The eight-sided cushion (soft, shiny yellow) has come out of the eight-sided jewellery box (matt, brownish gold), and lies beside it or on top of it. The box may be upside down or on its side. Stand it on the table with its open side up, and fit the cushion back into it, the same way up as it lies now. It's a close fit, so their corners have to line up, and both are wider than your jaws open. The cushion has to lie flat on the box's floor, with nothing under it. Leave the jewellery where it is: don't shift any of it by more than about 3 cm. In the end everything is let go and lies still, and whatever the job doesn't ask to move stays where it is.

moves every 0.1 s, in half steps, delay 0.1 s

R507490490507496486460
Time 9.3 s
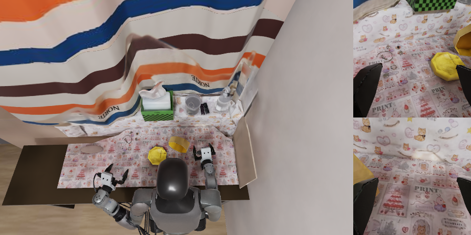C561 R533767355484527595599497517082e546762266 L431751319536523590593495464082e448760256

R515480483514490473460
R508470476521486463462
R496464478523486463481
R477472480523486463492
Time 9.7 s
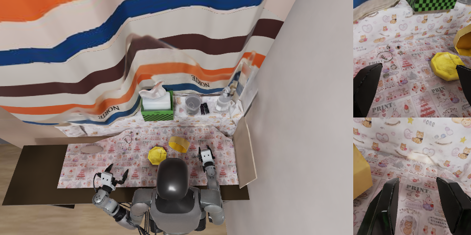C561 R535766352483524596596481522034e549760263 L431751319536523590593495464082e448760256

R467480484523488463500
R461488489523488461500
R457494489521486461500
R457498491521486461500
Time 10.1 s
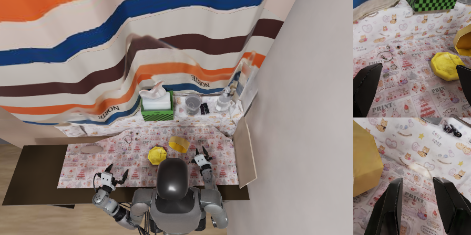C561 R529763349479516596587457526030e552758259 L431751319536523590593495464082e448760256

R457498491521488461500
R459500491521488461500
R459498491521488459500
R459498491521486459500
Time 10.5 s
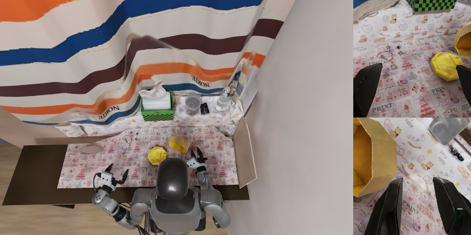C561 R521764347474509596572436526030e554758260 L431751319536523590593495464082e448760256

R457498491521486459500
R458502493521488461500
R458504495521488461500
R460506497519488459500
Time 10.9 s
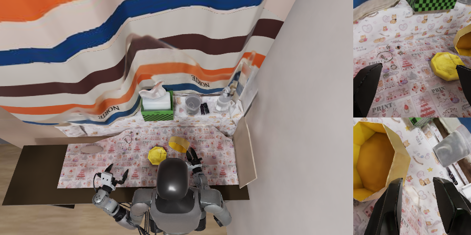C561 R514764345467504594553418522030e555758263 L431751319536523590593495464082e448760256

R460506499519488459500
R460508501521490459500
R460510503521490459500
R476508502514494473500
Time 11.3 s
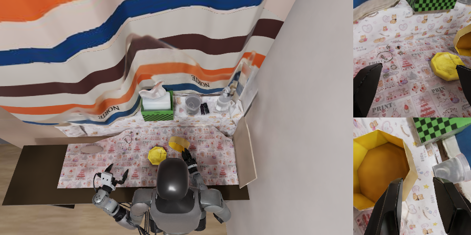C561 R507765345461502592533407516030e555759266 L431751319536523590593495464082e448760256

R478506502512494477500
R480504505512494477500
R476504506512494475500
R486504503507496484500
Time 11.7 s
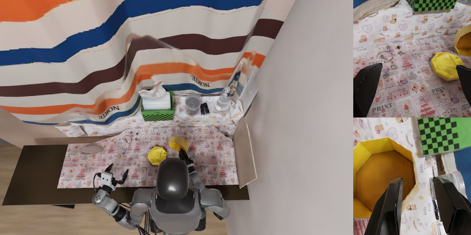C561 R503767346456501590517402509030e554760270 L431751319536523590593495464082e448760256

R490502503507498488500
R488502503507496486500
R486502505509496485500
R486502505509496485500
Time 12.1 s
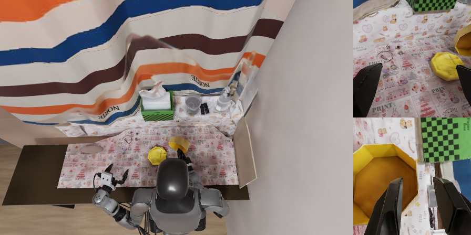C561 R499768346453502588506400505030e554761272 L431751319536523590593495464082e448760256

R486502505509496485500
R490500503507498488500
R498498502504500494500
R502496502
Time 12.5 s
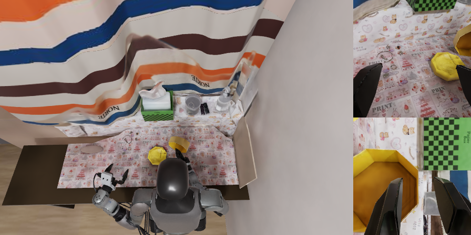C561 R497769346450502587498400501030e553761274 L431751319536523590593495464082e448760256

R502496502
R502496504
R502496504
R502496502
R502496502
R502496502
R502496502
R504496504
R502496502
R502498502
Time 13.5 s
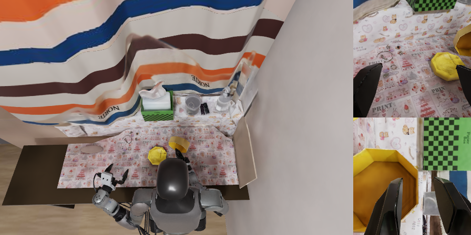C561 R497769346450502587498400501030e553761274 L431751319536523590593495464082e448760256

R502498502
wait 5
R501498520
R499496538
R499500546
R501506542
R504506536
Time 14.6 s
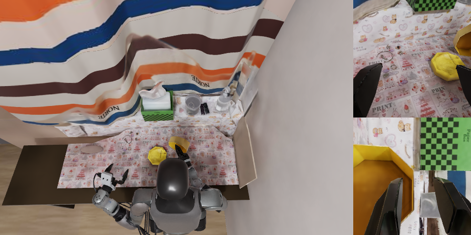C561 R497768352451500587497400498030e552761279 L431751319536523590593495464082e448760256

R504506532
R502504524
R503504520
R503502512
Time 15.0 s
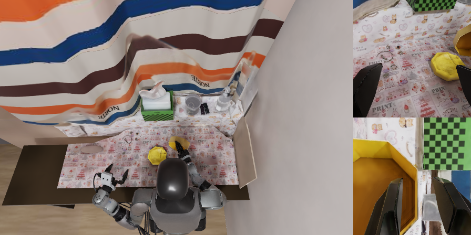C561 R497768357451501587497400499030e552761283 L431751319536523590593495464082e448760256

R504500506
R502498502500500502494
R502498502500500502494
R502498502500500502487
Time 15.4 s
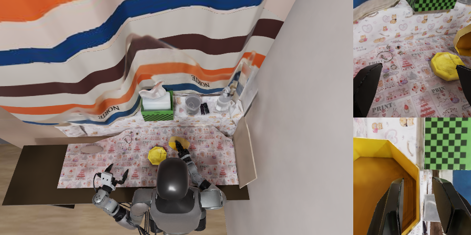C561 R497769358451501587497400500028e551761283 L431751319536523590593495464082e448760256

R502500502500500502487
R502500504500500502488
R502500504498500500491
R502498502498500500493
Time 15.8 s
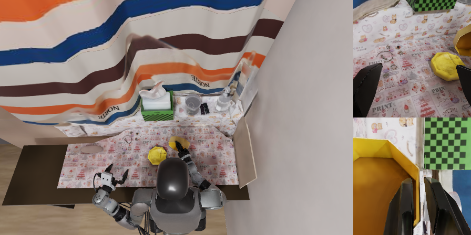C561 R497769358451501587497400499008e551761283 L431751319536523590593495464082e448760256

R502498502500500500495
R502496502
R502496502
hold
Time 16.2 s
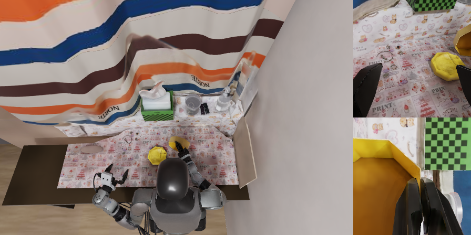C561 R497769358450501587497400500002e551761284 L431751319536523590593495464082e448760256

R502498502500500502504
hold
R502498502
R502498502
R504490504496502504500
R506482506494502506500
R511476513483506513500
R517478521473510520500
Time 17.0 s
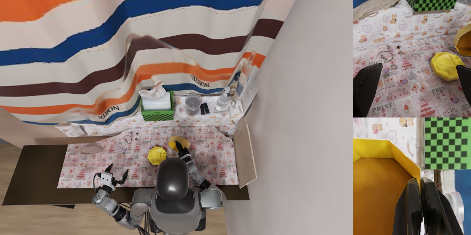C561 R497768358451503587499400504002e551761284 L431751319536523590593495464082e448760256

R524482526466512524500
R526486528466510526500
R528494528466510526500
R526496526466512526500
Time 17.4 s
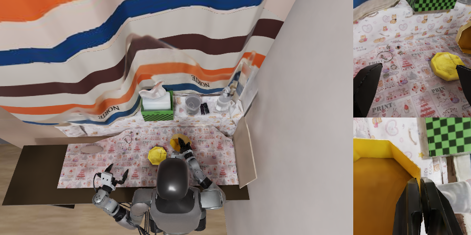C561 R501766362455513589510403520002e551761285 L431751319536523590593495464082e448760256

R526502526464512526500
R528502526464512526500
R528508526464510526500
R528510524466512526500
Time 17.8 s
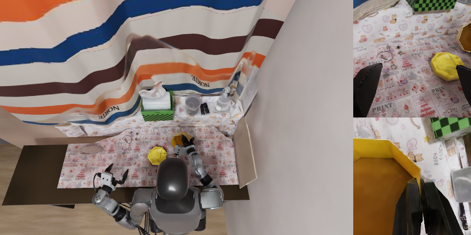C561 R506766367459528587528413541002e549761289 L431751319536523590593495464082e448760256

R529514522464512526500
R529518522464512526500
R527520522464510526500
R525522520464510526500
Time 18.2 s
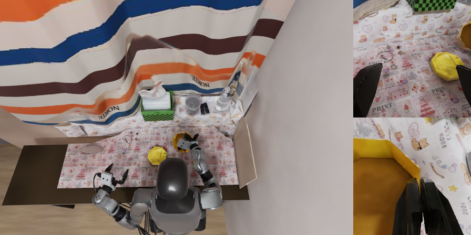C561 R510768370460539583544429555002e548760292 L431751319536523590593495464082e448760256

R523526518462510525500
R523528516462512525500
R521530513462512525500
R517530511464510526500
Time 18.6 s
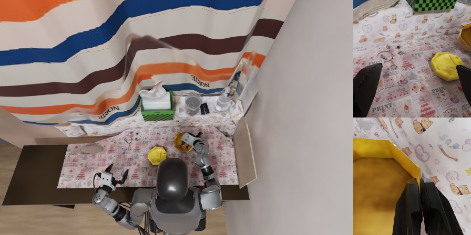C561 R514772374459551576557449565002e546758297 L431751319536523590593495464082e448760256

R515532509464510526500
R513534509464510526500
R510532507464510526500
R506528504468508524500
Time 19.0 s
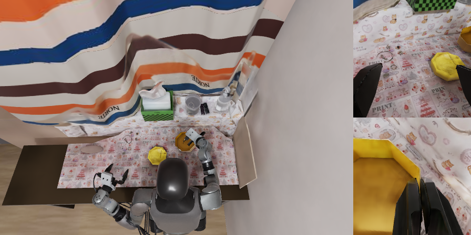C561 R518777375457560567567472569002e545756301 L431751319536523590593495464082e448760256

R502520502477506518500
R502516502483504515500
R498512504487502511500
R498510504489502511500
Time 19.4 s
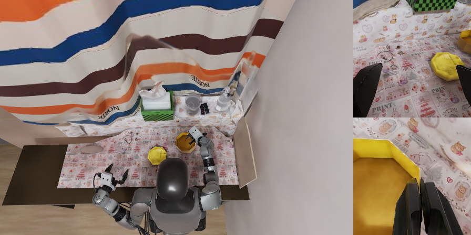C561 R519782376454565560573489568002e545754304 L431751319536523590593495464082e448760256

R498508504491500509500
R498508504491500509500
R496504506493500508500
R498496506498500506500
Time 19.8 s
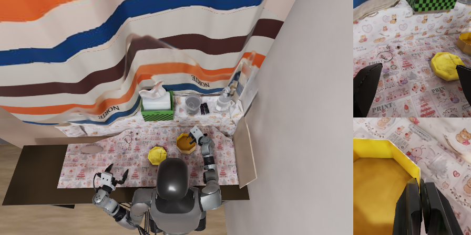C561 R520785376452567557574496567002e544753306 L431751319536523590593495464082e448760256

R496490506
R494488506
R496488506
R496490506
R494488506
R496488506
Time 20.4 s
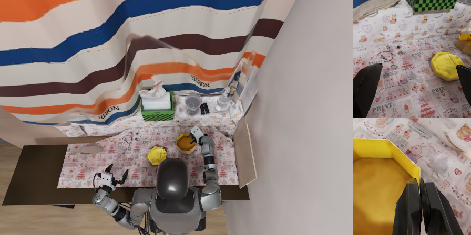C561 R520786376452567556575499566002e544753306 L431751319536523590593495464082e448760256

R496488506
R494488506
R494488506
R496488506
R494488506
R496488506
R496488506
R494488506
R496488506
R496488506
R496488506
R496488506
R496488506
R496492504
R496494502
